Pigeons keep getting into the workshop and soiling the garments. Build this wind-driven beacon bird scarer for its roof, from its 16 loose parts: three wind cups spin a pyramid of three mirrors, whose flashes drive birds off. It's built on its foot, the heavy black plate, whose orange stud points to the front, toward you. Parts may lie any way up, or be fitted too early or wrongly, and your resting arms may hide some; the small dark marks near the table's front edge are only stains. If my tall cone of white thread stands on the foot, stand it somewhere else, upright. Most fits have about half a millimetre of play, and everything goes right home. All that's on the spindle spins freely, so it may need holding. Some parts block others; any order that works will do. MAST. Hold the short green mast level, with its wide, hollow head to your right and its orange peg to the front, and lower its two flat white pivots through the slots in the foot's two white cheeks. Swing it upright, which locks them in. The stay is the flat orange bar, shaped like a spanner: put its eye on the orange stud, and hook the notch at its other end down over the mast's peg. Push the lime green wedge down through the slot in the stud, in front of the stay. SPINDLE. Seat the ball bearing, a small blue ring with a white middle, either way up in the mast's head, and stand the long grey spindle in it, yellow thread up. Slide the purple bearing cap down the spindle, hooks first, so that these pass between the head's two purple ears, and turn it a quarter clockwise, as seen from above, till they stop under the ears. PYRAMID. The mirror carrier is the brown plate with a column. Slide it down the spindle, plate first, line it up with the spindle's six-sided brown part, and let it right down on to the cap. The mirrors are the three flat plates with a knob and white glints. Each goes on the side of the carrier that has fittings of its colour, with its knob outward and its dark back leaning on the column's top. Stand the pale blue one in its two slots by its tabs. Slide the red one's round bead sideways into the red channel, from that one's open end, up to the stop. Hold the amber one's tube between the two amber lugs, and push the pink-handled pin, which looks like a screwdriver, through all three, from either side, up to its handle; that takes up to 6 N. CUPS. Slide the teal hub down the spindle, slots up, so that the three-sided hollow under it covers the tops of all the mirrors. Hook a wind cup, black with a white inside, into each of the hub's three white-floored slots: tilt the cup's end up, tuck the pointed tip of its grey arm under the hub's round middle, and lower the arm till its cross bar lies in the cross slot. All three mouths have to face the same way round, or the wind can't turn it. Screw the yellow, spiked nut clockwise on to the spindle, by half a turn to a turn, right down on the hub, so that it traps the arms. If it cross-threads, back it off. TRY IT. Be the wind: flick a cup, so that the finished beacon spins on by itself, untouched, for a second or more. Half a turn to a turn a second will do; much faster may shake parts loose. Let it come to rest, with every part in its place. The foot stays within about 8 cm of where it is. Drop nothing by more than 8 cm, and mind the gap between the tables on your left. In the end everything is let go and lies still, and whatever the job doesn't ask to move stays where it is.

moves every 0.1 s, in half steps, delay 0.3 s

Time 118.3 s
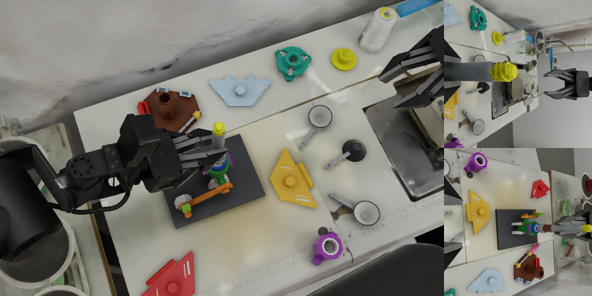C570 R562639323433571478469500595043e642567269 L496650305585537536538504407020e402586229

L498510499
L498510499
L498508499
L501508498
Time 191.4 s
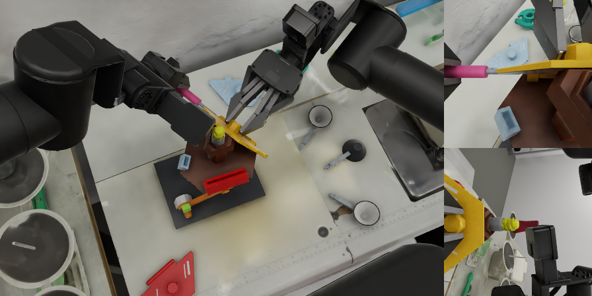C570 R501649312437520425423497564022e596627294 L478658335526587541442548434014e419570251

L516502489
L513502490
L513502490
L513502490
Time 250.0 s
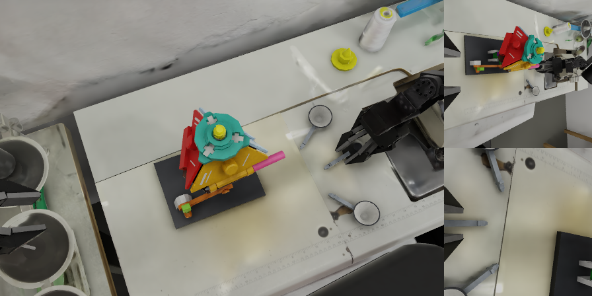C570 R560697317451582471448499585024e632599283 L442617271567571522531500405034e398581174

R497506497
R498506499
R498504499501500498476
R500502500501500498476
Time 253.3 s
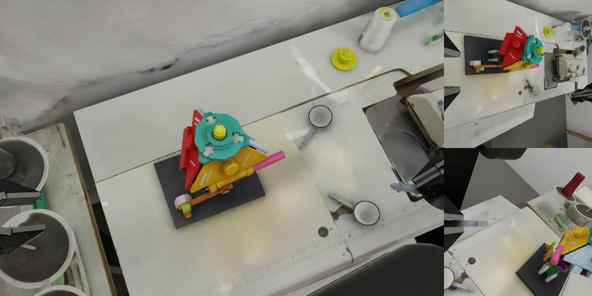C570 R570641286430558459511566574008e635542265 L442617271567571522531500405034e398581174

R422472538476514505493
R407476538476512505493
R401480538474508504493
R396486534468502497493
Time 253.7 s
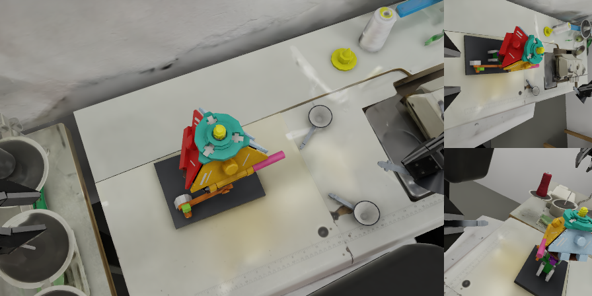C570 R556633293423547456522583552008e630544274 L442617271567571522531500405034e398581174

R396492529462498492493
R393498526453490484493e356496632
R394510519447484477493e301486632
R406516512453484478493
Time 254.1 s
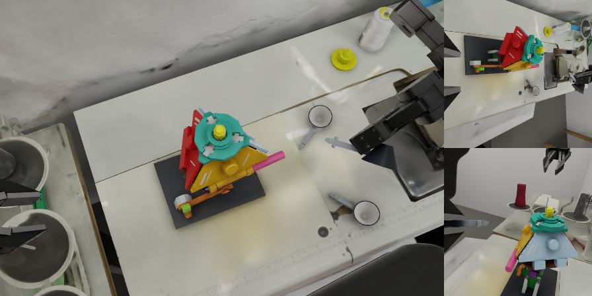C570 R536629300424537447526592528008e617550292 L442617271567571522531500405034e398581174

R422518510461486479493
R446512509474492484493
R462510508484494491493
R482504505491498496493
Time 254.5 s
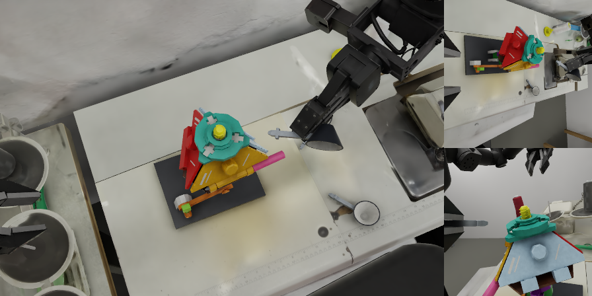C570 R520630302434528431537593503008e592550308 L442617271567571522531500405034e398581174

R493504501
hold
hold
hold
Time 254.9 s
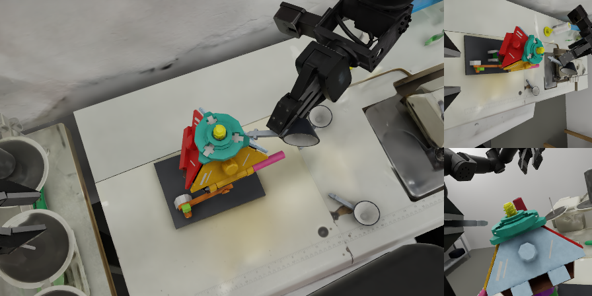C570 R515631303437526427541591497008e580554312 L442617271567571522531500405034e398581174

R496500500
R495502502499498502493
R495504502
R496504500
R496502500
R496502500500498500493
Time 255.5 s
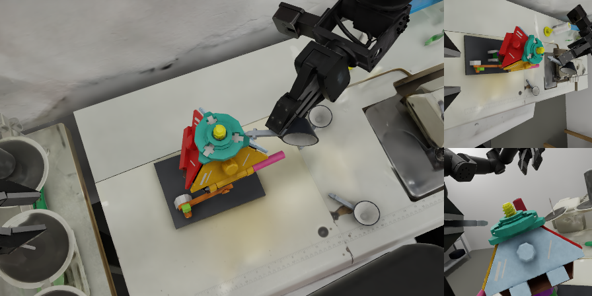C570 R515631303437525427540591497008e579555312 L442617271567571522531500405034e398581174

R494504499
R494504499
R496504500500498500493
R496502500
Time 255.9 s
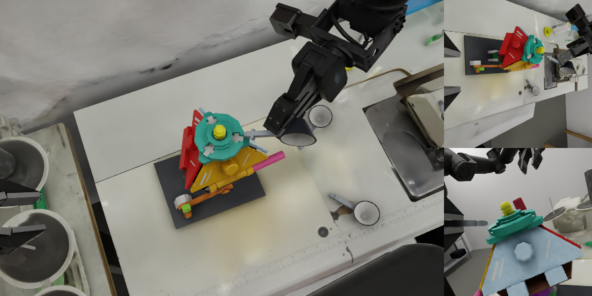C570 R514632303438525426541591497008e578555313 L442617271567571522531500405034e398581174

R496502500500496500493
R496502500
R494502499
R496502500
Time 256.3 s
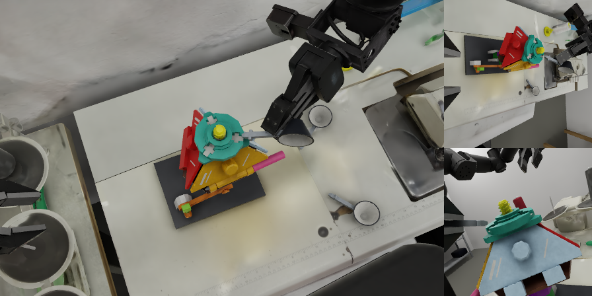C570 R513633304439525425540591498008e577556313 L442617271567571522531500405034e398581174

R494502499
R494502499
R494502499
R494504499
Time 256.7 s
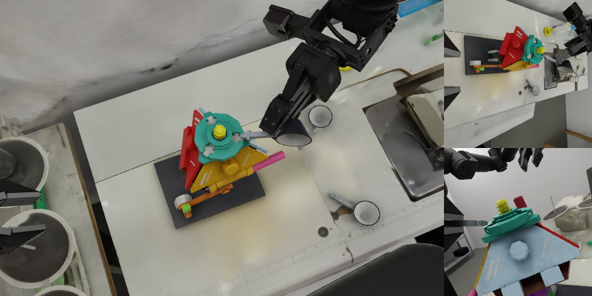C570 R512633304439525425541591498008e576557313 L442617271567571522531500405034e398581174

R494504499
R495502502
R495502502
R494502499
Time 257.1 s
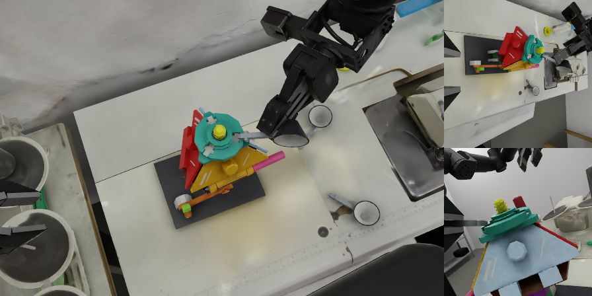C570 R512634303439525425541591498008e575557313 L442617271567571522531500405034e398581174

R494502499
R494502499
R494502499
R493502501
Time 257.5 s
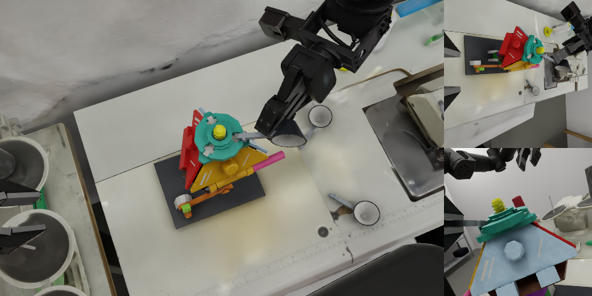C570 R511634304439525425541591498008e574558313 L442617271567571522531500405034e398581174

R493502501
R494502499
R494502499
R494502499
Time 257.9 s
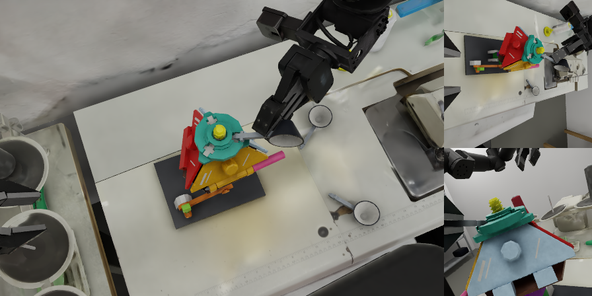C570 R510634304439525425541591498008e573558314 L442617271567571522531500405034e398581174

R493502501
R493502501
R494502499
R496502500
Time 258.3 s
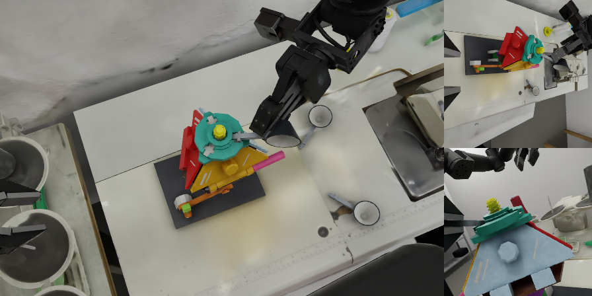C570 R509635304439525425541591498008e573558314 L442617271567571522531500405034e398581174

hold
hold
hold
hold
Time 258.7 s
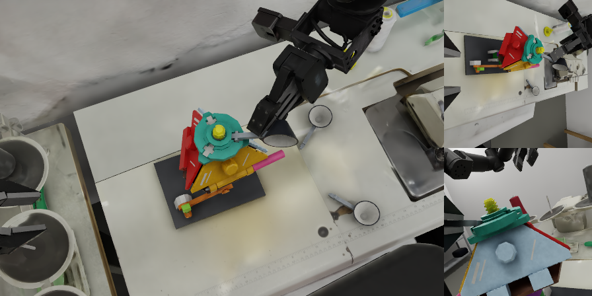C570 R508635304439525425540591498008e572559314 L442617271567571522531500405034e398581174

R500504500500496504493
R499504502500494509493
R499506502500494511493
R501506503502496512493
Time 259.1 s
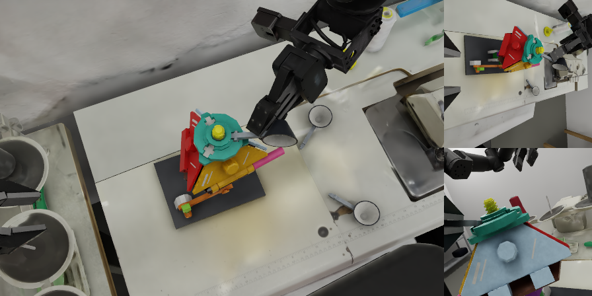C570 R508635304440524424539592498008e572559314 L442617271567571522531500405034e398581174

R501504503502496512493
R502504501500496511493
R500506500499498513493
R499506502501500513493
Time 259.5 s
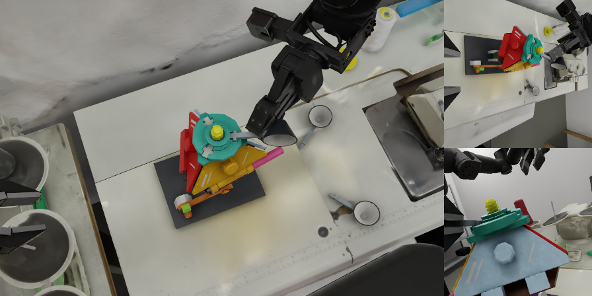C570 R508636304441519422531595500008e572563315 L442617271567571522531500405034e398581174

R501504503501500513493
R503504499500500511493
R501504498500500511493
R501504498500500511493
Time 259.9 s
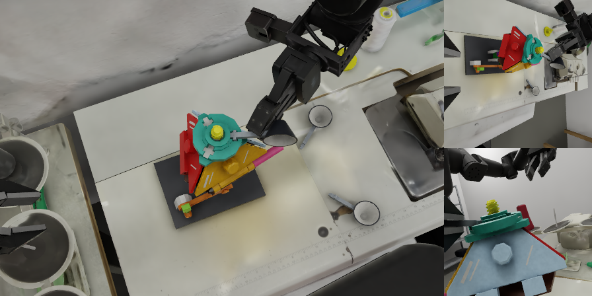C570 R508637305440514421522598501008e574565315 L442617271567571522531500405034e398581174

R501504498499500513493
R503506499501500513493
R503506499502500512493
R503504499500500511493
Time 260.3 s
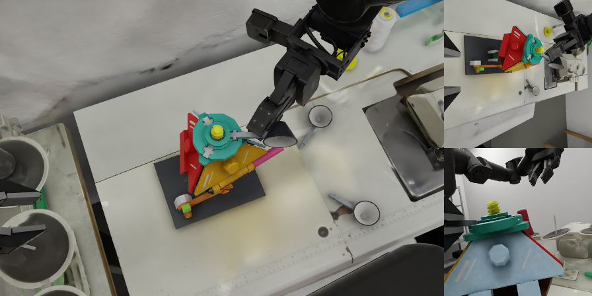C570 R508637305439509421513599501008e576568316 L442617271567571522531500405034e398581174

R501504498499500513493
R501506498499500513493
R500506500501500513493
R500504500502500512493
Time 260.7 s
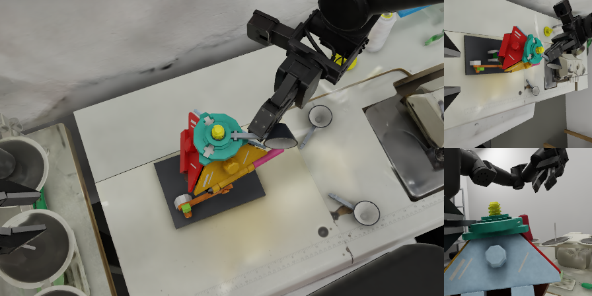C570 R508638305439504421505600501008e578571316 L442617271567571522531500405034e398581174

R502502501499500506493
hold
hold
hold
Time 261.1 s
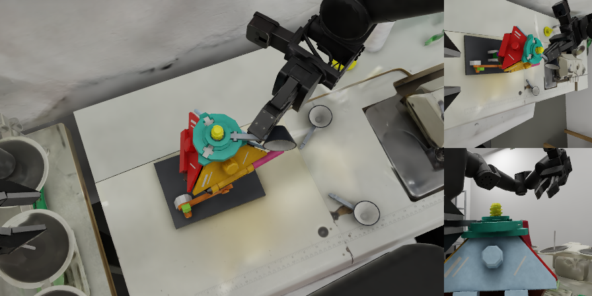C570 R509639305439500421498600501008e578573316 L442617271567571522531500405034e398581174

hold
R500500491500520500493
R500500480500542500493
R505502469497556501493
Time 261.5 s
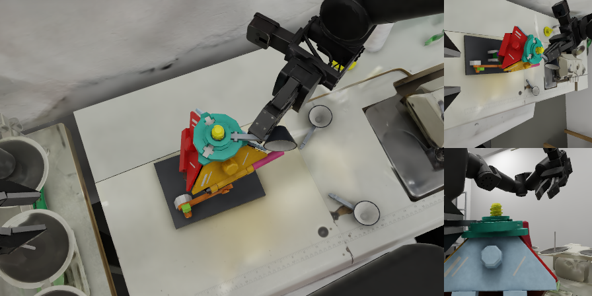C570 R509639305439500421498600501008e583573315 L442617271567571522531500405034e398581174

R501500463497564501493
R496500459496568500493
R491500461496568500493
R489500465495564502493
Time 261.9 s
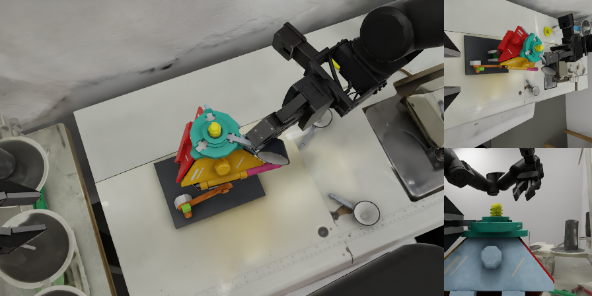C570 R507639300413499450498600502008e601574310 L442617271567571522531500405034e398581174

R488500467495558502493
R489500471493544501493
R490502474493532501493
R492502483496520500493
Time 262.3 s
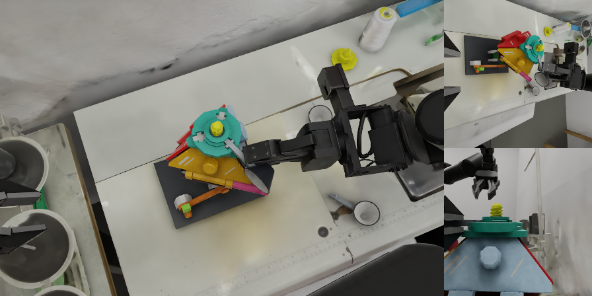C570 R504639295400498499498600504008e621582299 L442617271567571522531500405034e398581174

R494502484496510500493
R496500494498504499514
R498500495498500499514
R499500497500500500511
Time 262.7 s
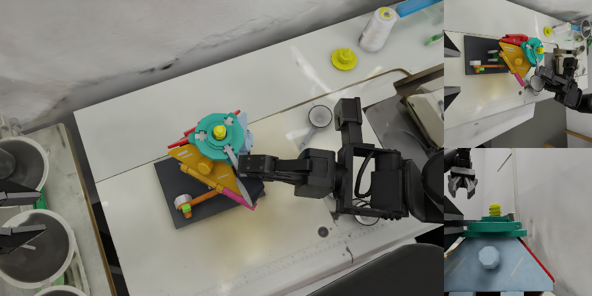C570 R502639293401498513498600502009e622587298 L442617271567571522531500405034e398581174

hold
R499498497
hold
hold
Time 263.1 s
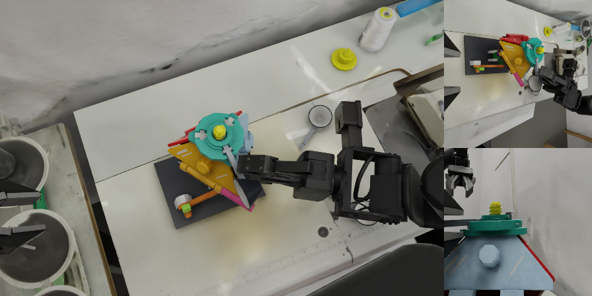C570 R502640292401498514498600502020e622587297 L442617271567571522531500405034e398581174

R519498495
R539500495
R558506497
R567506496501502498500
R574530499518496479507
R576552500533492464507
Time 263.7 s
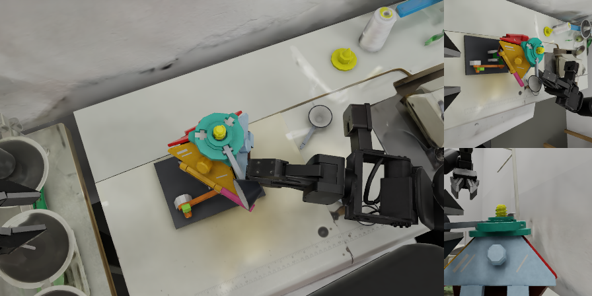C570 R511639290401497512498600502020e632587285 L442617271567571522531500405034e398581174

R580558511542494459512
R581560513543492455509e534504375
R583564510545490452513e518484414
R582566501543488451509
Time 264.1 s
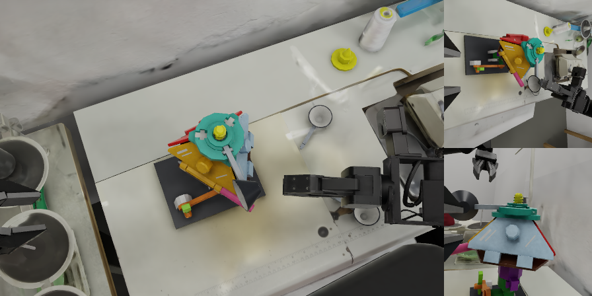C570 R524648287402517506518596522028e644588263 L442617271567571522531500405034e398581174

R580564496542488453513
R580562496541488455509
R581562494540488454513
R580564491540488452509
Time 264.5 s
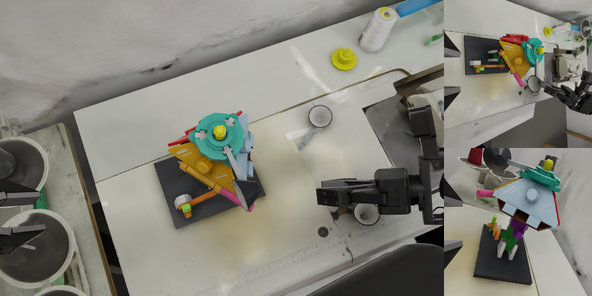C570 R540662287413548508545572554043e648586245 L442617271567571522531500405034e398581174

R578564490542488453513
R579562488540486454509
R567554485532490461510
R554544486527492468506
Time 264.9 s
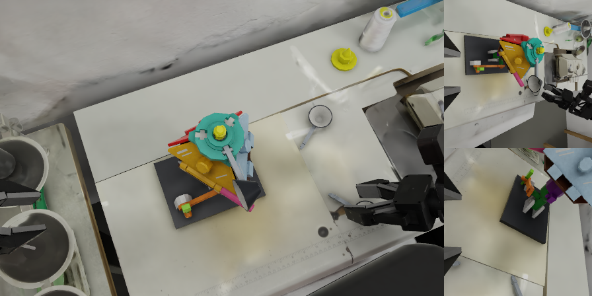C570 R557676287433572520557531576057e648582236 L442617271567571522531500405034e398581174

R536532487516494479506
R524522491510496487500
R514512497505498493500
R506506496
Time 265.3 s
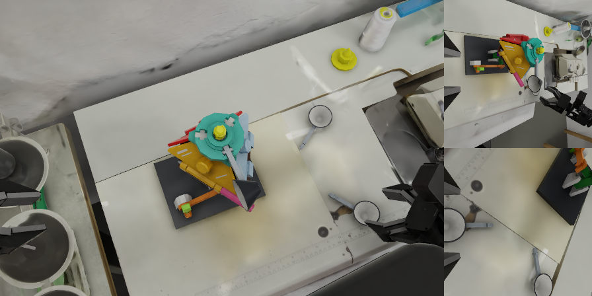C570 R569685285450580533555500584068e648580234 L442617271567571522531500405034e398581174

R503502499
R503502499
hold
hold
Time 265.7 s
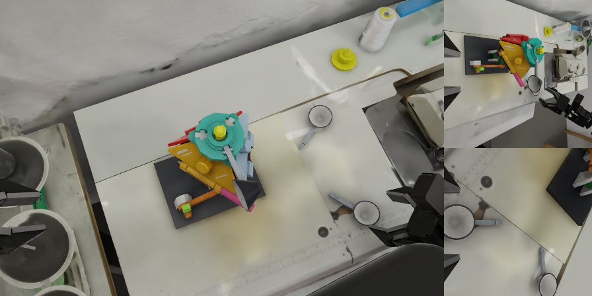C570 R570686285452581533554498584069e648580235 L442617271567571522531500405034e398581174

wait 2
R497510501
R494518504
R491518505
R491516505
R493516506
R493514506
R494510504500502500500
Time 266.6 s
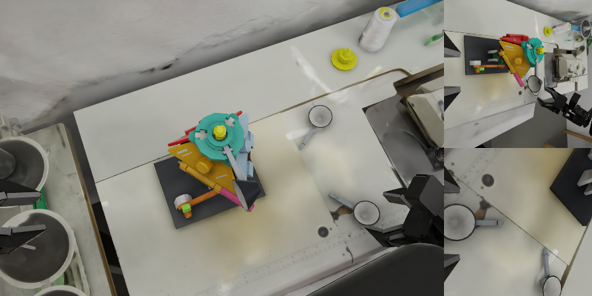C570 R569690285452581533554498584069e648582238 L442617271567571522531500405034e398581174

R494508504
R496508505
R496510505
R497508503
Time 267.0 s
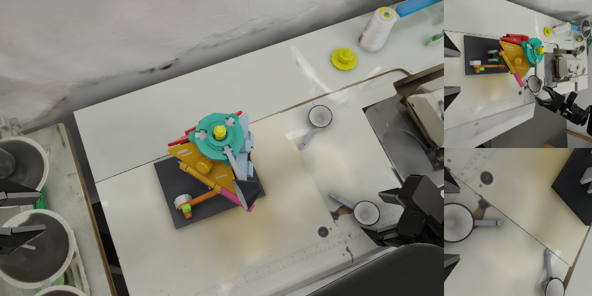C570 R568692286452581533555498583069e648585242 L442617271567571522531500405034e398581174

R495508502
R497506503
R497506503
R497506503
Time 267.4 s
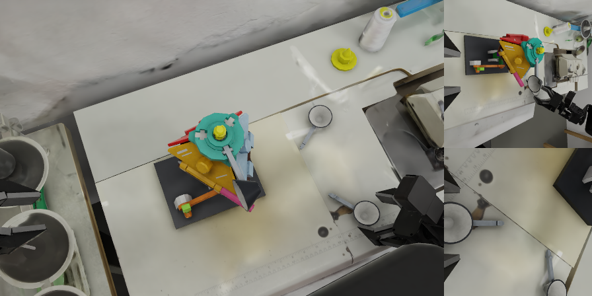C570 R568694286452581533555498583069e648586244 L442617271567571522531500405034e398581174

R497504503
R497504503
R497504503
R497504503
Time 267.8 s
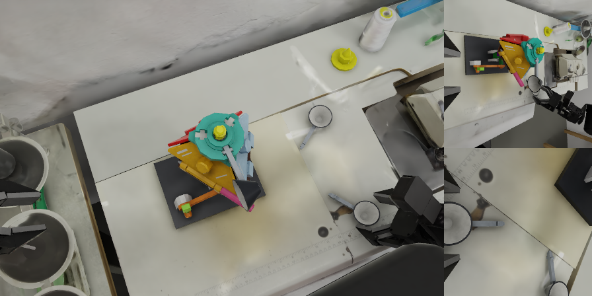C570 R567695286452581533555498584069e648587245 L442617271567571522531500405034e398581174

R498504504499502502500
R498504504
R497504503
R497504503
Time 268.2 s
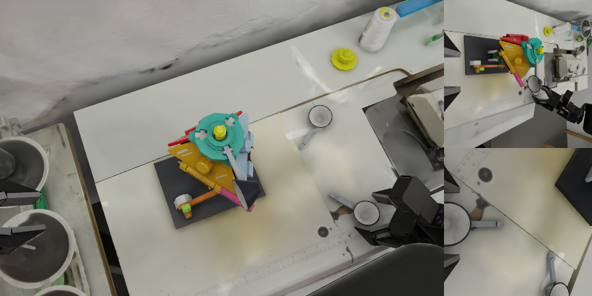C570 R567696287452581533556499583069e648588247 L442617271567571522531500405034e398581174

R497504503
R497504503
R497502503
R499500502502500501460
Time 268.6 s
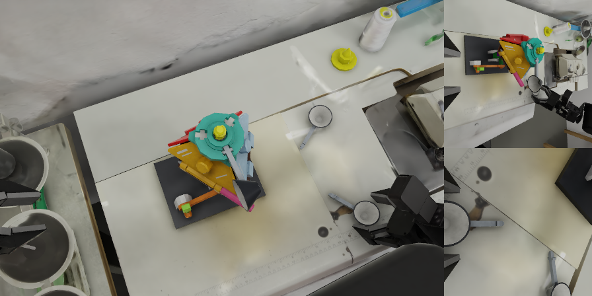C570 R567697287452581533556499583069e648588247 L442617271567571522531500405034e398581174

R499500502502500501460
R499500502500500500460
R502502501500500500460
R502500501500500500460
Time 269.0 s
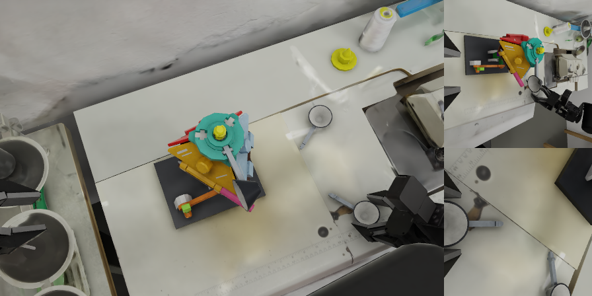C570 R566697287451581534556499583051e647589248 L442617271567571522531500405034e398581174

R502500501500500500460
hold
hold
hold
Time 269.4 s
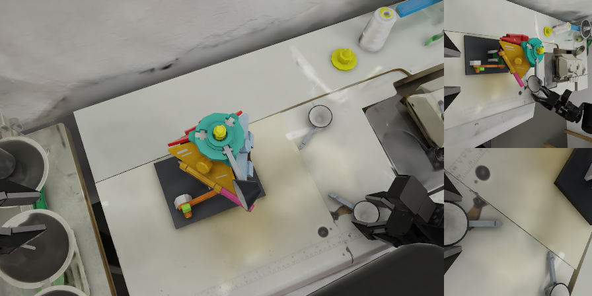C570 R567697287452581534556499583051e648588246 L442617271567571522531500405034e398581174

hold
R500482500
R500462500
R494450499
R494450499
R496462500
R496474500
R496486498
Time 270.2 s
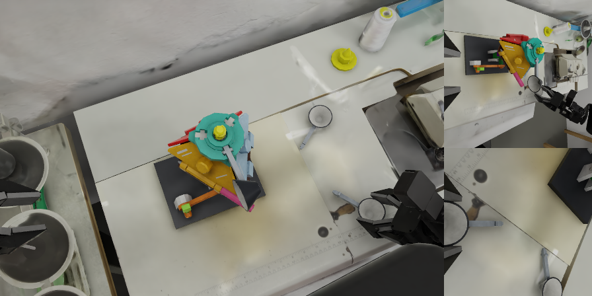C570 R567689287452581534556499583051e648584241 L442617271567571522531500405034e398581174

R494492498
R494496498
R494496499
R496496500
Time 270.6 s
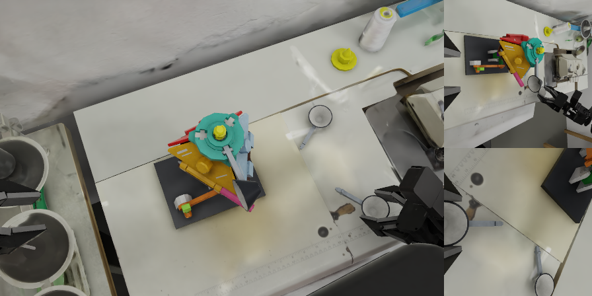C570 R567687287452581534556499583051e648582239 L442617271567571522531500405034e398581174

hold
hold
hold
hold
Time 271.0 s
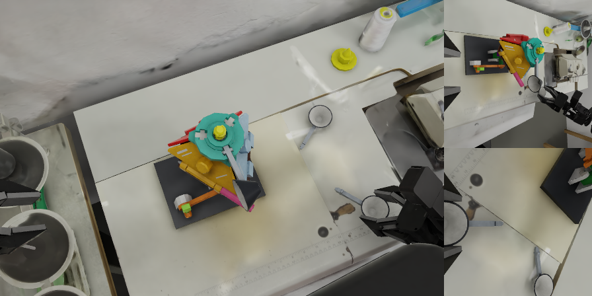C570 R566685288451580535554497584051e648582239 L442617271567571522531500405034e398581174

hold
R486478513515486500490
R472456529530472500490
R459436539543462501490
R456426546549456502490
R453424547549456502490
R454424550552456501490
R453424547551454503490
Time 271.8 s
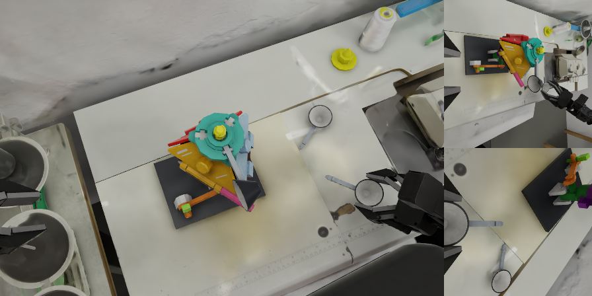C570 R558672296439567543528468590051e648580240 L442617271567571522531500405034e398581174

R456426551550454500490
R457426553552454501490
R455420554554454501490
R456422557554456501490
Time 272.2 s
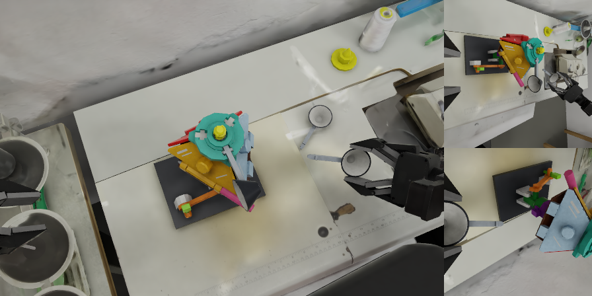C570 R549658304426553542503440580051e648579244 L442617271567571522531500405034e398581174

R454420556554454501490
R456422557554454501490
R455420559554456501490
R452424556554456501490
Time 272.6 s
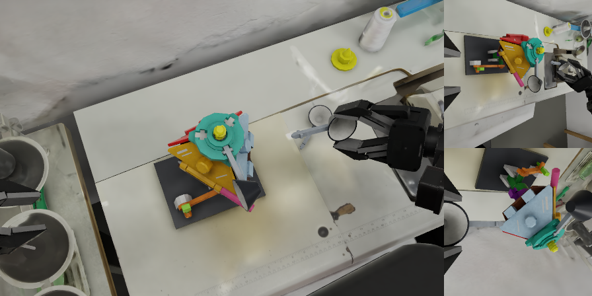C570 R538640315411536528479413544051e647581256 L442617271567571522531500405034e398581174

R449426552556454502490
R437452536556454502490
R424476524554454501490
R427498503543460501490
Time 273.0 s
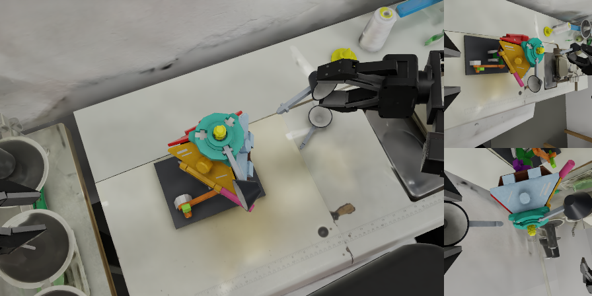C570 R527626324404527509473404498051e640581273 L442617271567571522531500405034e398581174

R433508499537468501490
R451512496524478500490
R468506499514486502490
R486502503508494501490
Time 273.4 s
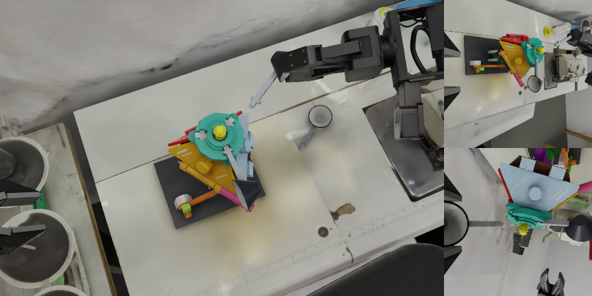C570 R515626325404527492478409465051e632580287 L442617271567571522531500405034e398581174

R495502502
hold
hold
hold
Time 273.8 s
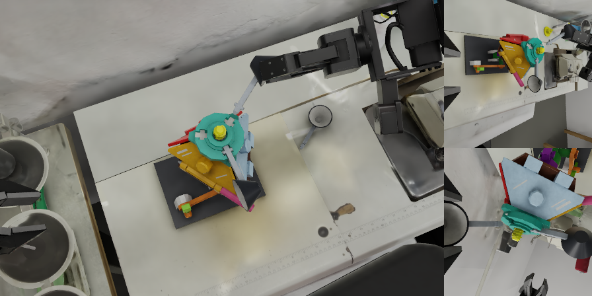C570 R511627324404527487481411458051e628579293 L442617271567571522531500405034e398581174

hold
R498504499
R498504499
R498504495
R498504495
R498506495
R498506495
